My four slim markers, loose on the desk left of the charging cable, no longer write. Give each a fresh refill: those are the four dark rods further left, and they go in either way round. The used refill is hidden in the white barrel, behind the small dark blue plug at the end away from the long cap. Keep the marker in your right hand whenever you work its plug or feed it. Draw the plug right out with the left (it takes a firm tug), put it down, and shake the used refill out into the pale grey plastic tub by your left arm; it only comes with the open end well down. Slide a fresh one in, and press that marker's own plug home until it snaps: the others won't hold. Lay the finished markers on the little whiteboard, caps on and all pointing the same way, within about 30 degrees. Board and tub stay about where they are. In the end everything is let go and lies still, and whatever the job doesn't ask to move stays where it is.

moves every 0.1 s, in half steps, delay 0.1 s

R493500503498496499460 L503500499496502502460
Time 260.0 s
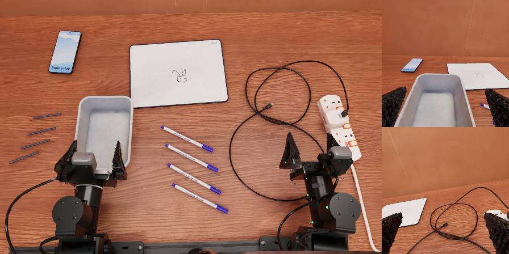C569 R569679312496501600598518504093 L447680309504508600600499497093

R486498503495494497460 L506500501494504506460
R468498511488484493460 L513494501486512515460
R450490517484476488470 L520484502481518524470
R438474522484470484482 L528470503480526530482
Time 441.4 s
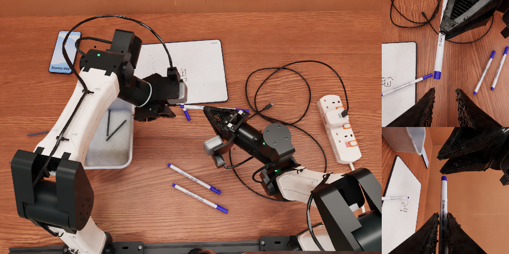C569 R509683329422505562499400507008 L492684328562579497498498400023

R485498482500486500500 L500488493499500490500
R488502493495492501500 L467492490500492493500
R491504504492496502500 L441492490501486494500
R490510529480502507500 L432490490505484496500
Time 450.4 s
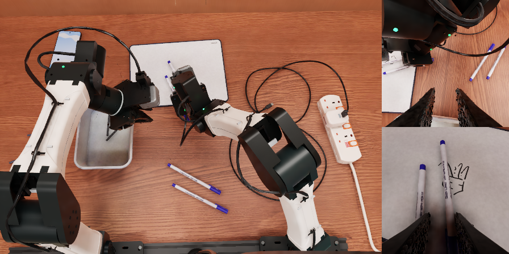C569 R494724362476571566593496538028 L477684326564577505510498400023

R474436505512498512500
R474436505512498512500
R474436505512496512500
R475438506512498512500
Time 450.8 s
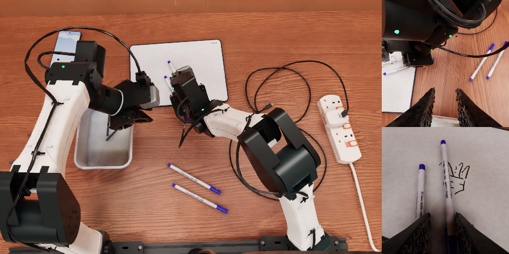C569 R493723361476571566593497537028 L477684326564577505510498400023

R483448509510498511500
R490468508506500506500
R494486506
R495494504
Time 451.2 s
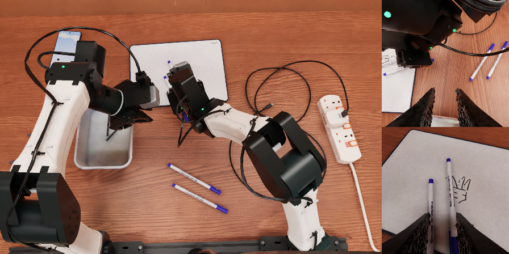C569 R491717362473567569593499538028 L477684326564577505510498400023

R495494504
R497494505
R495494504
R495494504
R495494504
R497496505
R498498503
hold
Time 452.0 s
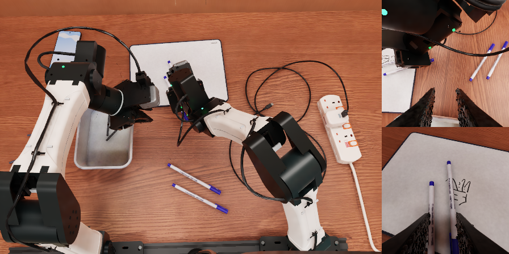C569 R491716362473567569593499538028 L477684326564577505510498400023

hold
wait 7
R494506499500496500495
R487510499500492500495
R478520498500490500500
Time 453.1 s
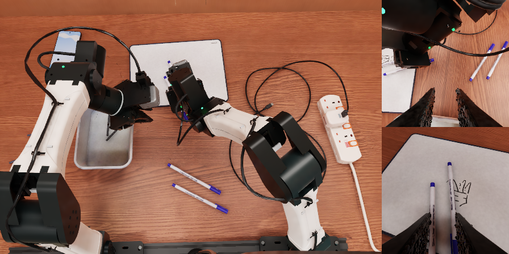C569 R491716362472567569592499538025 L477684326564577505510498400023

R475528499500488500500
R475538495499488497500
R485542491496490495500
R491542492496492495500
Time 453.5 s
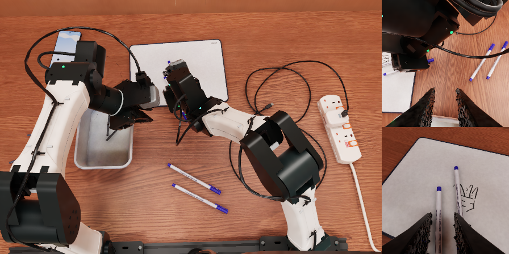C569 R488716363468565569591501542023 L477684326564577505510498400023

R495538497498494496500
R497540498
R499542497
R500542496
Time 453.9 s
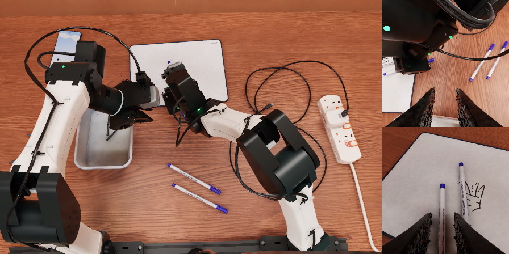C569 R486718363467565568590501543023 L477684326564577505510498400023

R500542496
R503538495
R504536493499498495500
R504532493
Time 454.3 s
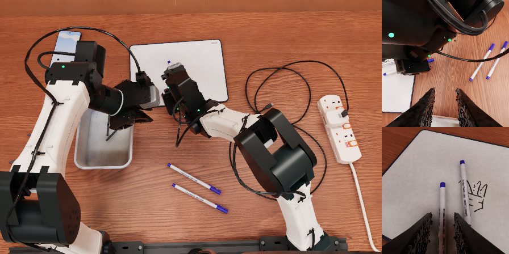C569 R486720363466565568590501544023 L477684326564577505510498400023

R505534491497498493500
R506536490495498492500
R506536490495498492500
R505532491496498495500
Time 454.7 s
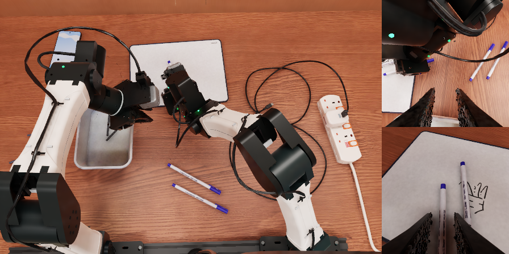C569 R486720363466565568590501544023 L477684326564577505510498400023

R503522490
R502514492
R504510493
R504508493
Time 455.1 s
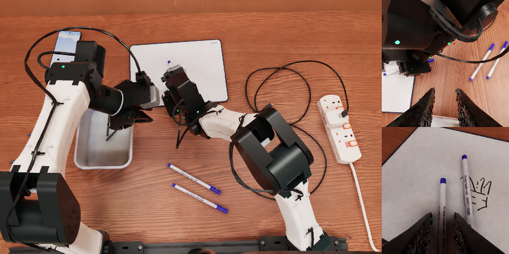C569 R486723363467566568590500544023 L477684326564577505510498400023

R503506495
R504504498
hold
hold
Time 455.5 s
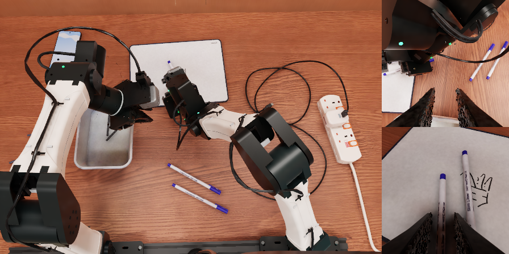C569 R487724362467566567590499545023 L477684326564577505510498400023

R500500500500502500495
R500500500500502500495
R500500500500500500490
R500500500500500500491
R500500500500500500493
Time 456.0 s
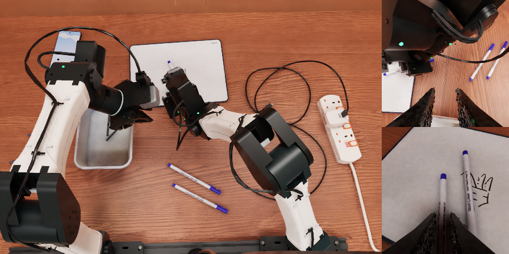C569 R486724362467566567589500545013 L477684326564577505510498400023

R500500500500500500495
R500500500500500500495
R500500500500500500495
R500500500500500500495
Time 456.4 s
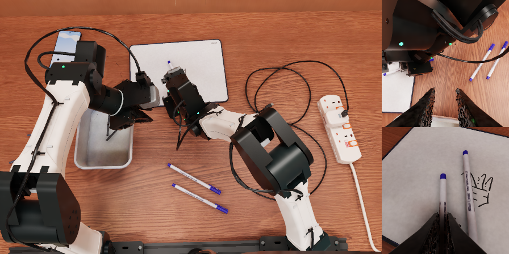C569 R486724362467566567589500545008 L477684326564577505510498400023

R500500500500500500505
R500488504
R497476510
R485458529
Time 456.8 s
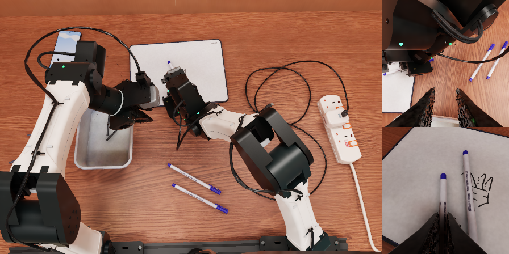C569 R486724362467566567589500545008 L477684326564577505510498400023

R475442550
R463444574
R456454593508500507500
R459470592507500504500
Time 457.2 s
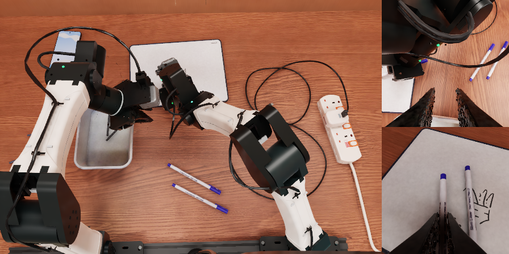C569 R482719367468568566589499545008 L477684326564577505510498400023

R469480587
R481478570
R484478562507502504500
R485480556505502503500
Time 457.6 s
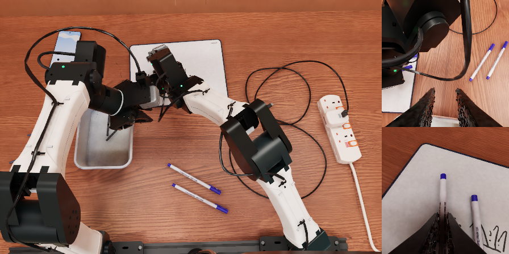C569 R476720378468569565589499545008 L477684326564577505510498400023

R488484551505502503500
R495492539505502503500
R503494530505502503500
R505494526
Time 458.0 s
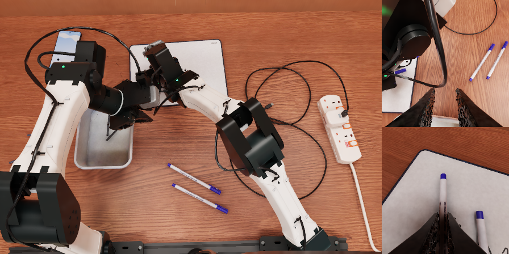C569 R474722382468569565589499545008 L477684326564577505510498400023

R504492525507500504500
R504490525507500504500
R505494524
R508502521
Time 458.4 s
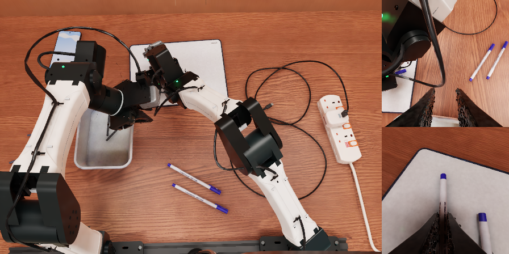C569 R473723382467568566589499545008 L477684326564577505510498400023

R509502520
R509502517
R510500515
R510500515
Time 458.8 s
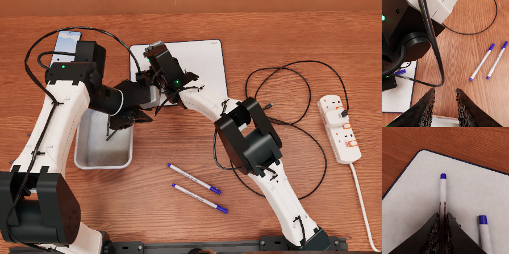C569 R473724383467567567589499545008 L477684326564577505510498400023

R510500515
R510500515
R508500514
R508498514
R506500510
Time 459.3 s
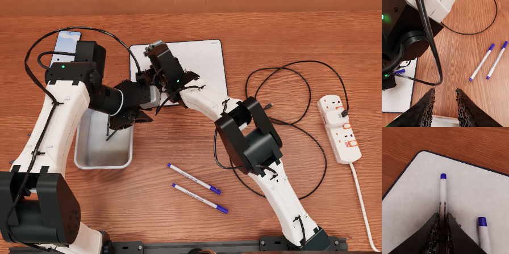C569 R473724384466566566589500546008 L477684326564577505510498400023

R504500505
hold
hold
hold
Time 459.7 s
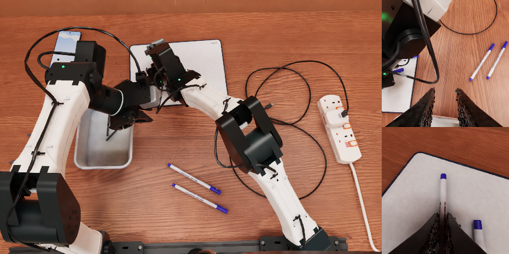C569 R474724385466566567589500545008 L477684326564577505510498400023

hold
R500500500498502499517
R500500500498502499517
R500498500500502500510
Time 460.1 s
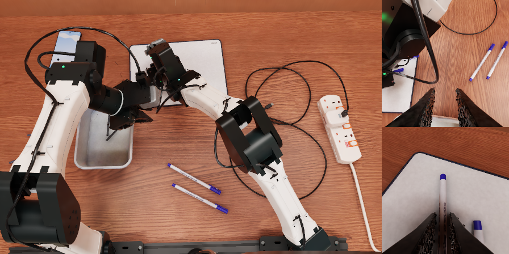C569 R474724385466566567589500545019 L477684326564577505510498400023

R498498496
R498500496
hold
R499484497
R501466498503500502500
R500442500507500504500
R501416498509500508500
R506408494508502507500
R511402490508502507500
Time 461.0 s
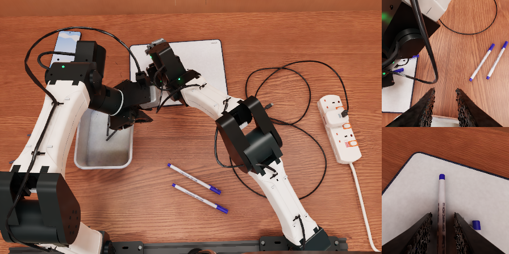C569 R475723385467567567589500545024 L477684326564577505510498400023

R525398482508502507500
R540406472505504503500
R554426467503506502500
R561442469503506502500
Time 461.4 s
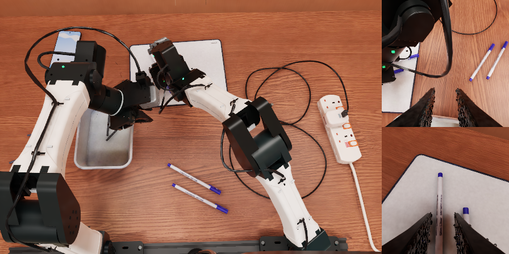C569 R478717381468568566590499545024 L477684326564577505510498400023

R553466473504506505500
R545482480504504505500
R526478488504502505500
R514480492506502506500
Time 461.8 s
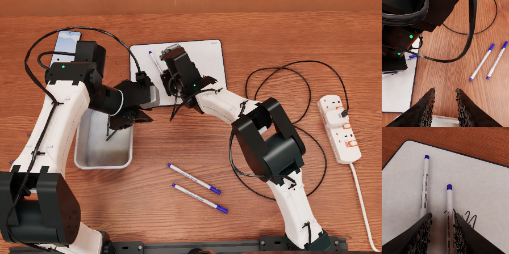C569 R487720376471570565591498542024 L477684326564577505510498400023

R503474502509500508500
R503480499508500507500
R503482499504500505500
R504490498
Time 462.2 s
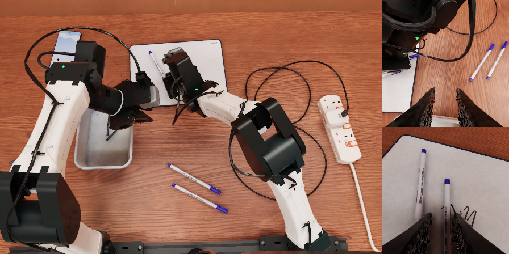C569 R487722376470568567591499542024 L477684326564577505510498400023

R504494498
R504500498
R505506496
R507512497
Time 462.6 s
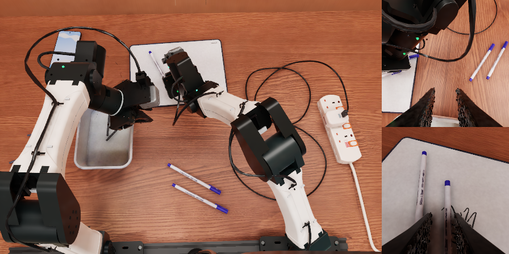C569 R487721376469567568591499542024 L477684326564577505510498400023

R506520494
R507520492
R508518491
R507508492
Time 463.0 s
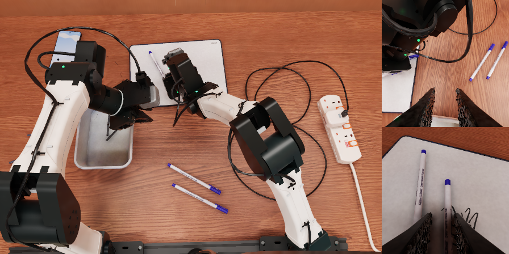C569 R487723376469567568591499542024 L477684326564577505510498400023

R506504494
R505504496
R507504497
R505502496
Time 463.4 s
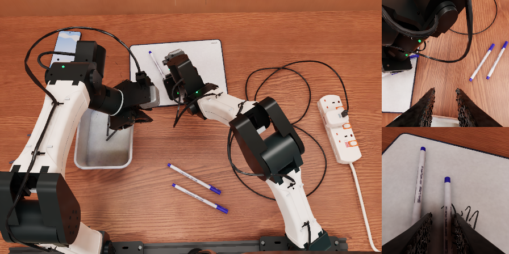C569 R487724376469567568591499542024 L477684326564577505510498400023

R504500498
R504500498
R504500498
R504500498
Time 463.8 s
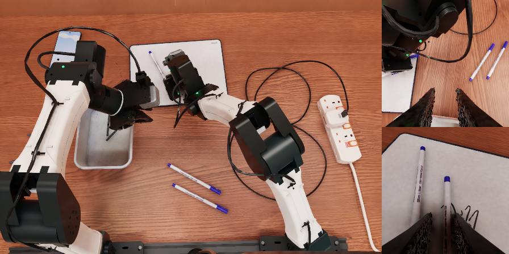C569 R487724376469566568591499542024 L477684326564577505510498400023

R504500498
R504500498
R502500497
R504500498500502500495
R504500498501502498495
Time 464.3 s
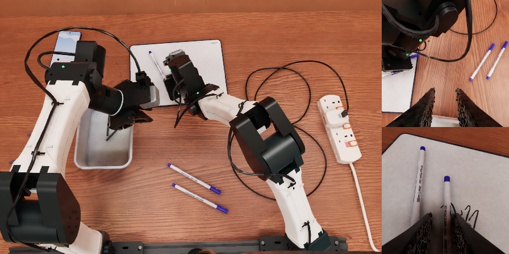C569 R487724376469566568591500542023 L477684326564577505510498400023

R503500499501500498490
R502500501501500498490
R502500501501500498492
R502500501501502498495
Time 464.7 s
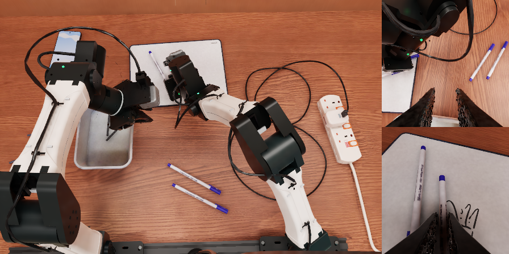C569 R487724375468566568591501542010 L477684326564577505510498400023

R502500501501502498495
R502498501501502498495
R502500501501502498495
R501488503501502498505
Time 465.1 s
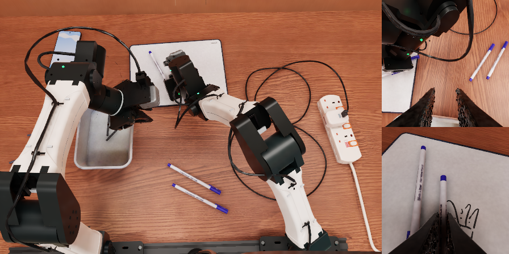C569 R487724375468566568591501542008 L477684326564577505510498400023

R500476504
R496448511
R489422519
R477414542507498504500
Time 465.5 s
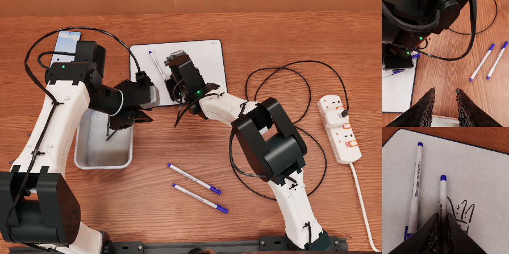C569 R489723374472570566591499541008 L477684326564577505510498400023

R465410563511498509500
R458428575516498512500
R458468570514496511500
R469506540506496506500
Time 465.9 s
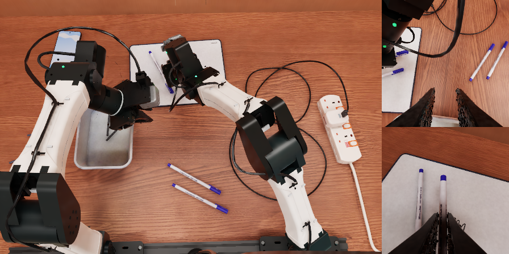C569 R487713382472568568592499539008 L477684326564577505510498400023

R478526522501494503500
R478516517504494505500
R474502520508494507500
R474494520509494508500
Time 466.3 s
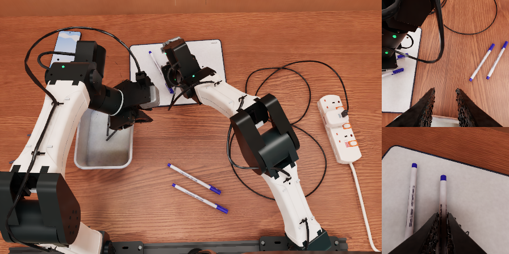C569 R487720383473570566592498539008 L477684326564577505510498400023

R476498516508494507500
R477502514506494506500
R479510511506494506500
R479510511504494505500
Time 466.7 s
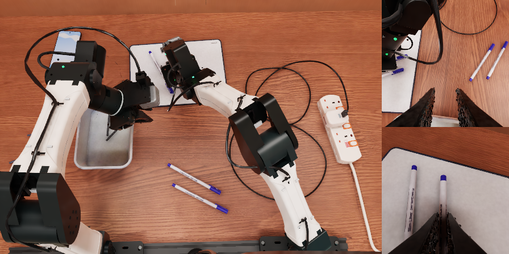C569 R486721384472569567592498539008 L477684326564577505510498400023

R482512508504494505500
R483516506502494504500
R483514506502494504500
R484512504502494504500
